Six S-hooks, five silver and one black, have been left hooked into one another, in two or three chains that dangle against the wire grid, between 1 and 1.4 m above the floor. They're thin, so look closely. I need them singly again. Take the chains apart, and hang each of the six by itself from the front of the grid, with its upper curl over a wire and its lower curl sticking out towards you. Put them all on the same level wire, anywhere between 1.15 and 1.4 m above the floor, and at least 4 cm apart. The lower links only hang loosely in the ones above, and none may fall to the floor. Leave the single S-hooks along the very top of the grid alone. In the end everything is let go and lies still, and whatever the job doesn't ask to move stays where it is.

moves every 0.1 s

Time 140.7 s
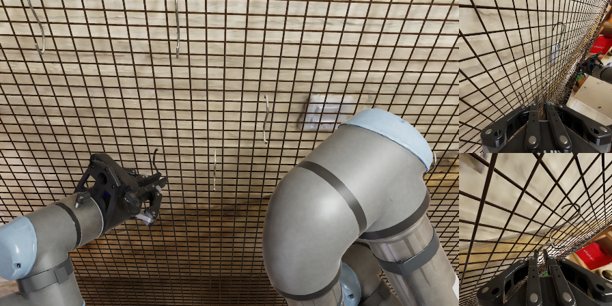C564 R608781362562537569572438469017 L481743353557557559572500431012

R502501502
hold
hold
hold
R500501500500500500482 L500500500500500500512
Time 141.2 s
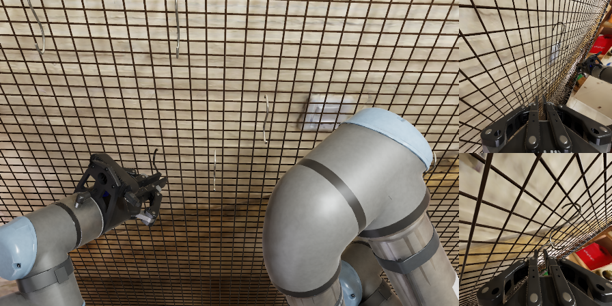C564 R608781362562537569572438469017 L481743353557557559572500431012

R500501500500500500482 L500500500500500500512
R500501500500500500482 L500500500500500500512
L500500500500500500512
R500500500500500500492
hold
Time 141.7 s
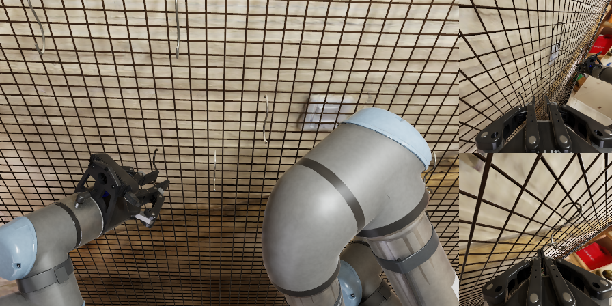C564 R608781362562537569572438469004 L481743353557557559572500431024

hold
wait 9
R497498499
R494496498
R490493498500500502496
R487489499
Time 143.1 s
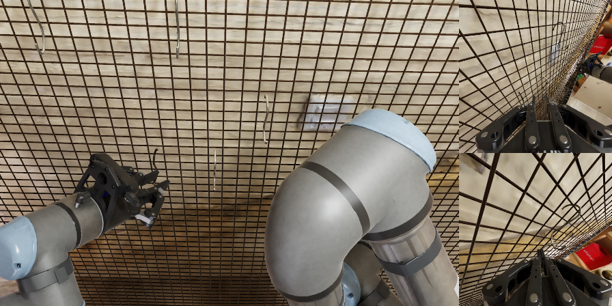C564 R607780362562538569572438469004 L481743353557557559572500431024

R484487500500500504496
R483486500500500504496 L500500501
R481488501500500505496 L504498501500494500500
R480490501501500505496 L508496501501488500500
R478495501501500505496 L520491502501481500500
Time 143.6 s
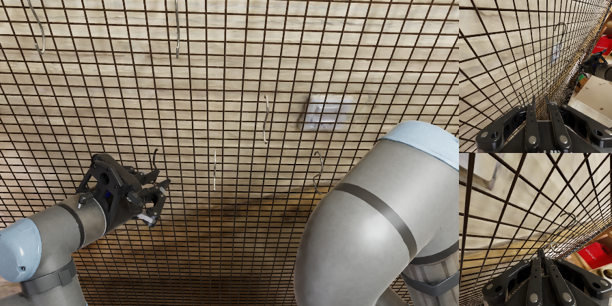C564 R602777362560540569575441469004 L482742353554557561575500434024

R477498501501500505496 L531486502501477500500
R476499500495497506496 L548478503501473499500
R475499499489494508496 L561470504502471499500
R472488497485484512496 L573464505502469498500
R469478495482476514496 L582460505503469498500
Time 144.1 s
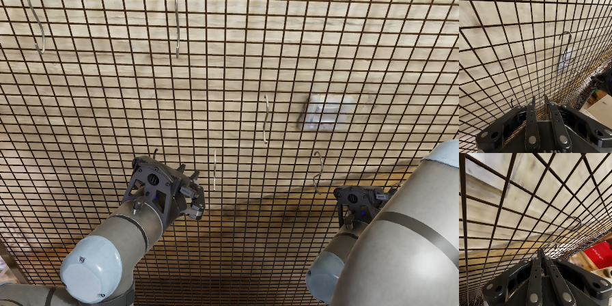C564 R595776361554549568580445477004 L496737355535558573590501456024

R467466493485465516496 L586459505503468498500
R466456492488457517496 L587459505503467499500
R467452493494452516496 L579465505503468499500
R469451495500448515496 L569470505503468500500
R473454497505447513496 L551478505503472500500
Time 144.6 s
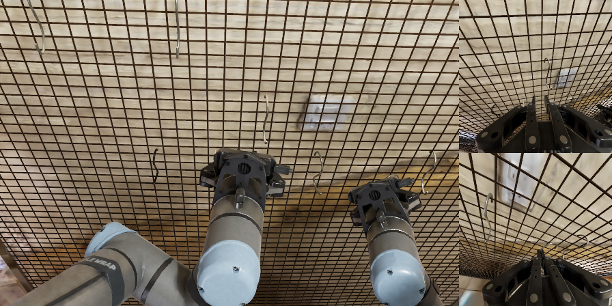C564 R585765359513566574589459521004 L519726358509556582599501489024

R476457499508446511496 L536486505503475500500
R481463501511446509496 L522492503502483500500
R484467503513446507496 L513496502501489500500
R489475505513448506496 L507498501501494500500
R493481506514450505496 L504499501500497500500
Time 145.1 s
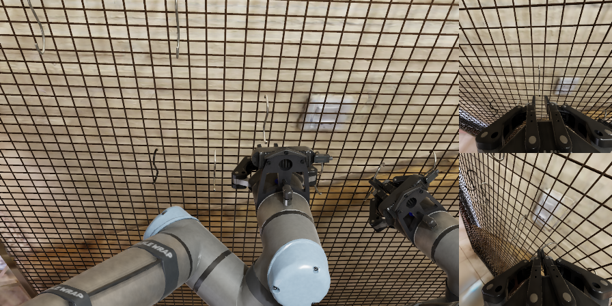C564 R579756359464559572569464563004 L526724359495555583600501506024

R497487505511463504496 L502500500
R499492503508476503496
R501495502505487502496
R501497501503494501496
R500499501501497500496
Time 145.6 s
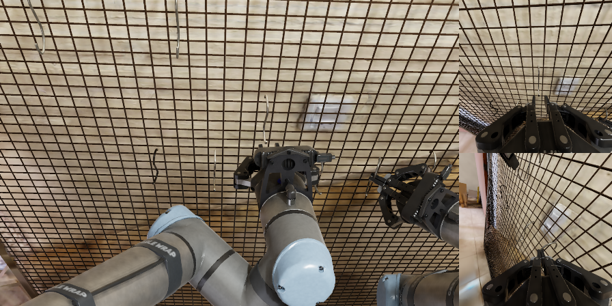C564 R578753360445552565552461576004 L527724359494555583600501507024

hold
hold
hold
hold
hold
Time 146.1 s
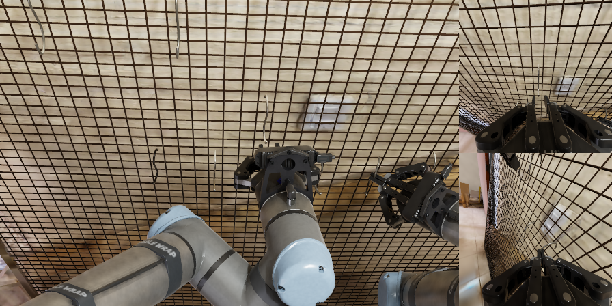C564 R578753360444552564551461577004 L527724359494555583600501507024

hold
R500501502501500502496 L499502503500501500500
R499502504503500504496 L498504505500502499500
R498503506504499507496 L497507509500503498500
R497504508506498509496 L497510512500503498500
R498504509505498508496 L498511514
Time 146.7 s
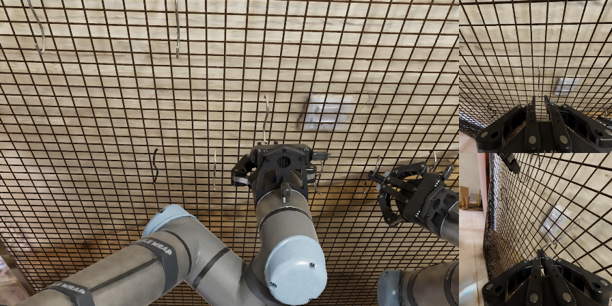C564 R578754361441548565552461576004 L526725361496555584600499505024

R499504509504498506496 L498511515
R501504508502499504496 L499511514
R502504507500500503496 L499510514
R502504505496500503496 L500509513
R503505505493500503496 L500507512
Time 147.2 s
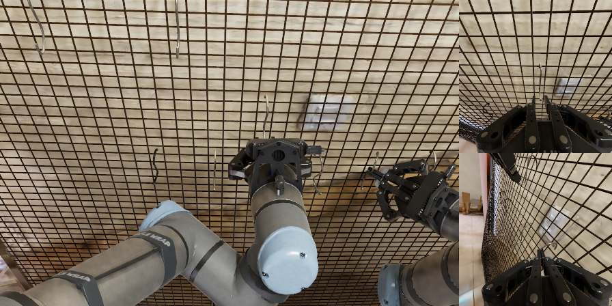C564 R578755363438544565553462576004 L526728365497555583600499504024

R502505504492500503496 L501505509
R503507504492501502496 L501503506
R503508504490501503496 L501501504
R503508503487501504496 L501500502
R504509503486501504496
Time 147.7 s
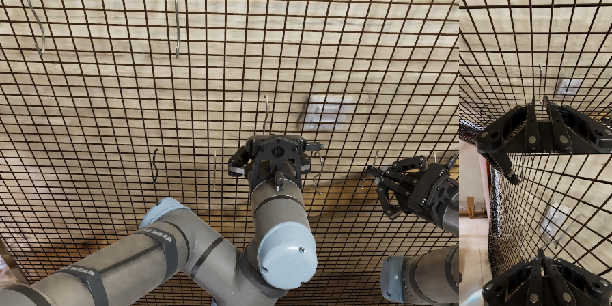C564 R578756364437547561554470579004 L526729366497555584600499504024

R504510502485501504496
R503511501487501504497
R500509500490500504497
R499509498492500503497
R499508497494500502497
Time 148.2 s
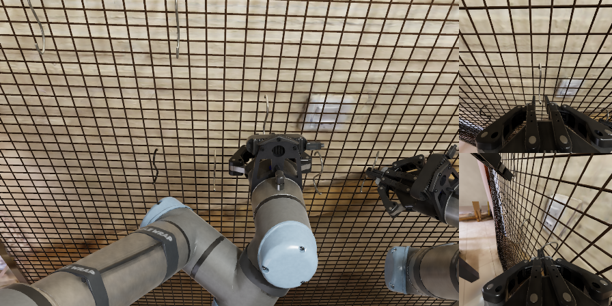C564 R578759365435553555555482582004 L526729367498555584600499504024

R499506498496500502497
R500503498
hold
hold
hold
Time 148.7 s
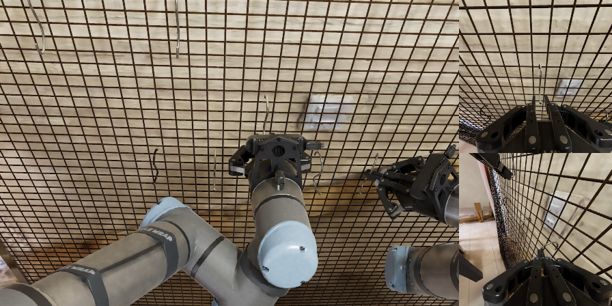C564 R578760364435554554555485582004 L526729367497555584600499504024

hold
hold
hold
R500500499500500500514 L499500500500500500476
R500500499500500500509 L499500500500500500476
R502498496500500500509 L499500500500500500476
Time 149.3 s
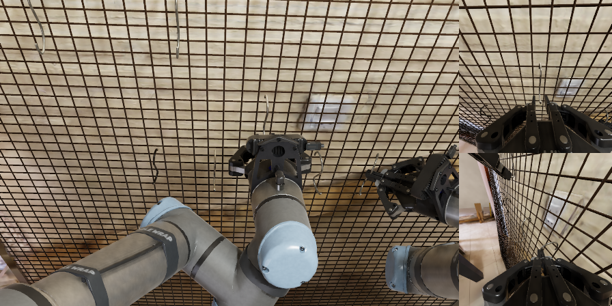C564 R578760364435553553555486582006 L526729367497555583600499504019

R505496493500500500509
R508493489 L500500500501500500487
R511490486
R514489480501506503500 L500497500
R517488474501512506500 L500495499502500500500
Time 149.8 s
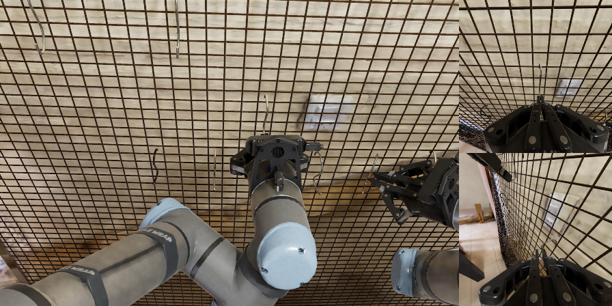C564 R581758361435553554557486581012 L526729366497554584600499504004

R520489462501519509500 L500493500504500501496
R523489452501523511500 L500491500507500501496
R523492449501525512500 L500490502511500501496
R522494448501525512500 L500492503515500501496
R518496457501524512500 L500493503519500501496
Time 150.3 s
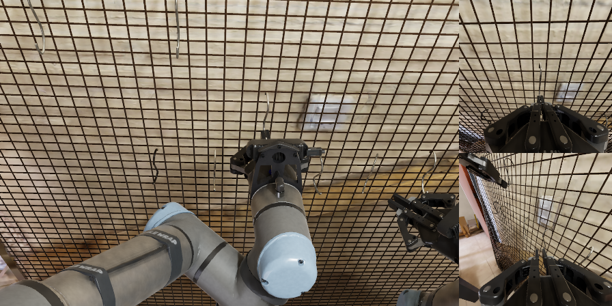C564 R588756348443546569575493566012 L526726367497547588600499504004

R514497466501523511500 L500493503522500501496
R509498477501517508500 L500494499519500501496
R505498486501511506500 L500495494514500500496
R502498492501506503500 L500496489509500500496
R501499496500503502500 L500497486505500500496
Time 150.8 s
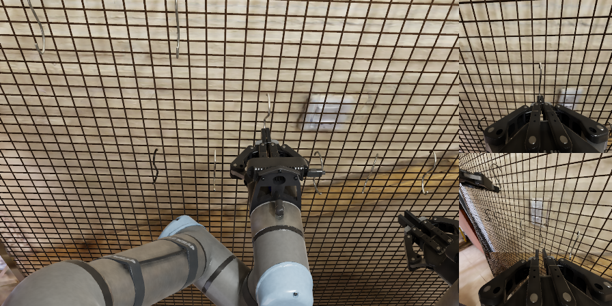C564 R591755341452541577585499553012 L525723366497530595600499504004

L501505485
L501513486
L500531486500501500496
L500545485
L500561485
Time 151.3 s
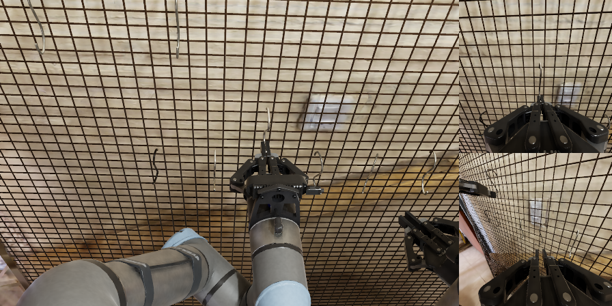C564 R591755341452541578585500552012 L526729362497529596600499503004

L499573484499502500496
L499580485
L499584486
L499579490500502500496
L500573493
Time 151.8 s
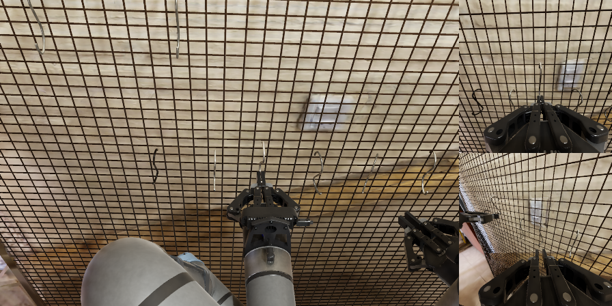C564 R591755341452541578585500552012 L525751358499529596600499502004

L500557498
L501543503500502501496
L501527504
L500516504
L500509502
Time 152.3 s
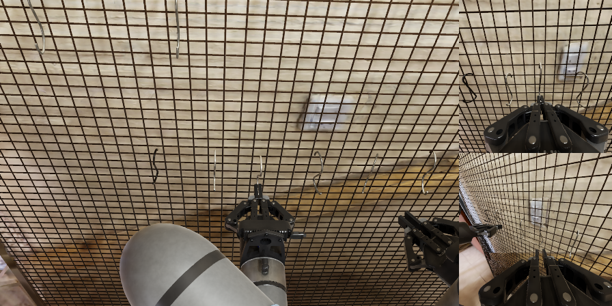C564 R591755341452541578585500552012 L525763358500529596600500500004

L501505501
L501503501
L501502501
L501502501
hold
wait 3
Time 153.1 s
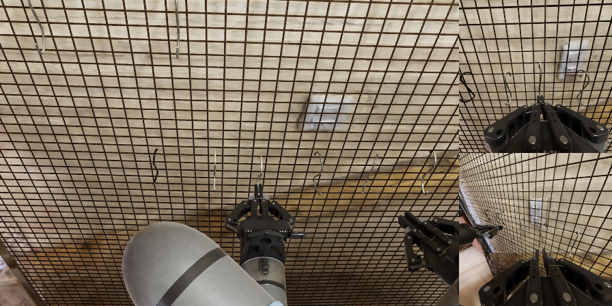C564 R591755341452541578585500552012 L525764359500529596600500500004

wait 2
L500500501
L500501503499501499496
L500502506499502499496
L500503508499503499496
L500503509499504499496
L500503510499504499496
L500504509498503499496
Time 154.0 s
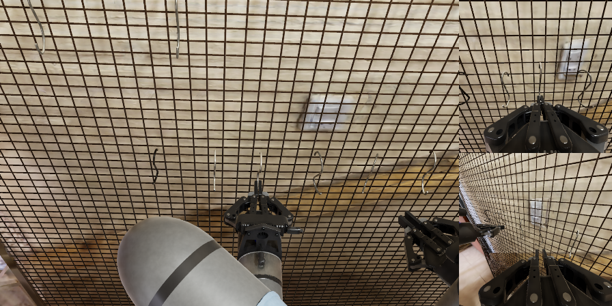C564 R591755341452541578585500552012 L526765361503530595600499497004

L500504508496502500496
L500504505493501500496
L500504502490501500496
L500503499487501500496
L500503497484500500496
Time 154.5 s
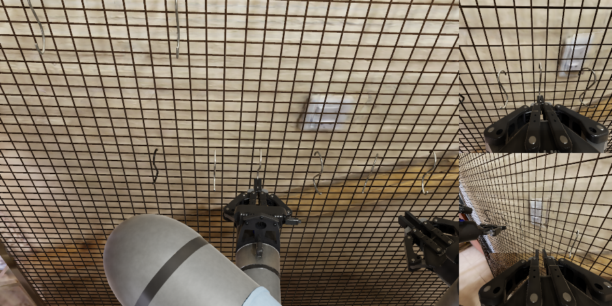C564 R591755341452541578585500552012 L526767363505538593600499495004

L500503496484500500496
L500504495485500500496
L499506495486500500496
L499507495487500500496
L499505496488500500496
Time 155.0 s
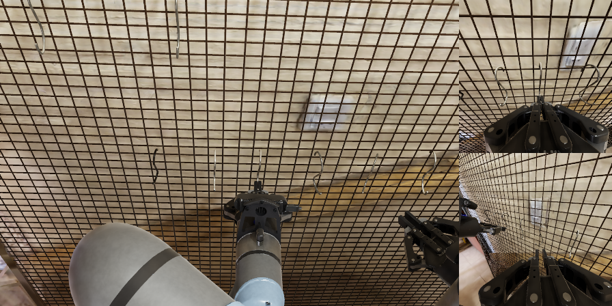C564 R591755341452541578585500552012 L526769362505551586600498495004

L499505496489500500496
L500503497492500500496
L500502498495500500496
hold
hold
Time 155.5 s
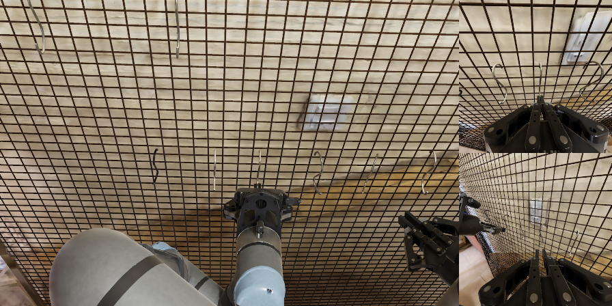C564 R591755341452541578585500552012 L526770361505558581600497496004

hold
hold
hold
hold
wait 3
L500499498500500500516
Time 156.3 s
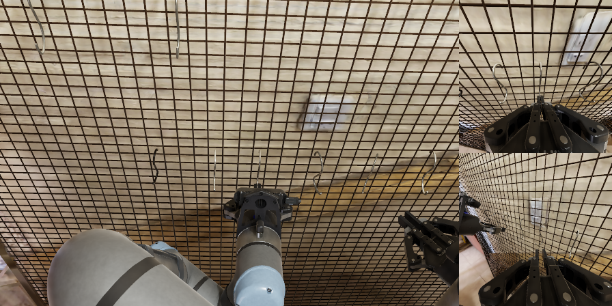C564 R591755341452541578585500552012 L526770361505558581600497496004

L500499497500500500516
L499495492500500500516
L499492488500500500516
L499489484500500500508
L499488482
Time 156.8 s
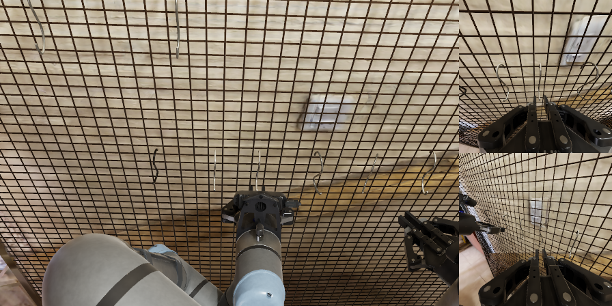C564 R591755341452541578585500552012 L525768358505558581600497496020

L498485479
L498484477501499501500
L497478470502499501500
L497473463504498501500
L497471461504498502500
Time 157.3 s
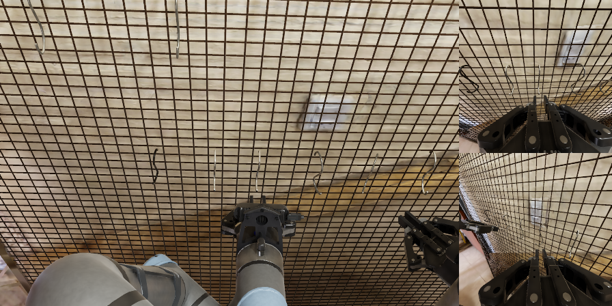C564 R591755341452541578585500552012 L525762350504557582600498497020

L497471460505498502500
L497476467504498502500
L498481473504498501500
L498487482503498501500
L499492489
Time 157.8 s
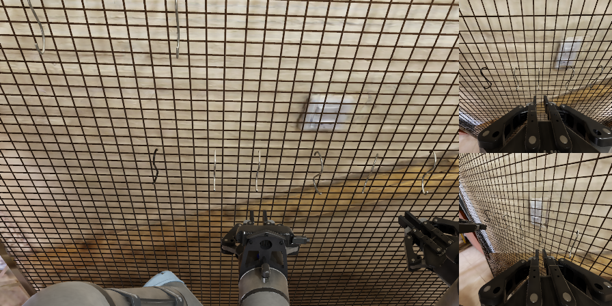C564 R591755341452541578585500552012 L524755341502554584600499499020

L499496494
L500498497
hold
hold
hold
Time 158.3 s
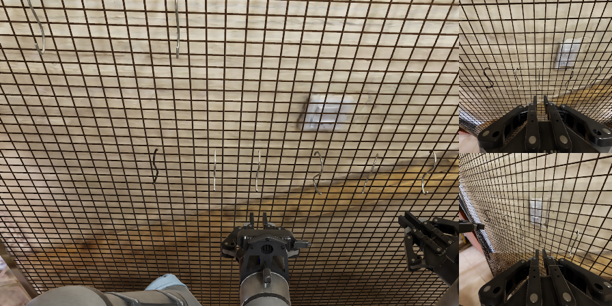C564 R591755341452541578585500552012 L524754340501553585600500499020

hold
hold
hold
hold
hold
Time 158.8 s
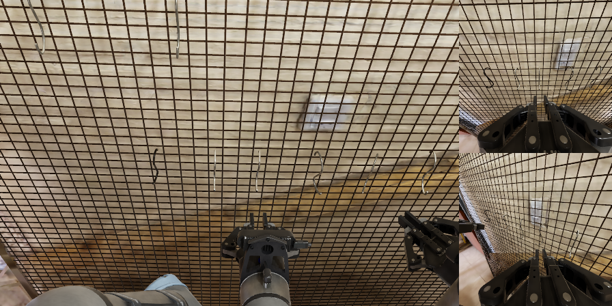C564 R591755341452541578585500552012 L524754340501553585600500499020

hold
hold
hold
hold
hold
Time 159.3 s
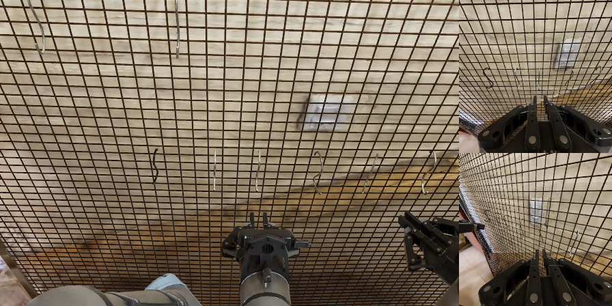C564 R591755341452541578585500552012 L524754340501553585600500499020

hold
hold
hold
hold
hold
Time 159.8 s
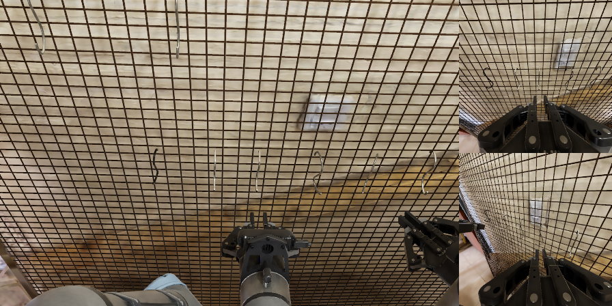C564 R591755341452541578585500552012 L524754340501553585600500499020

done
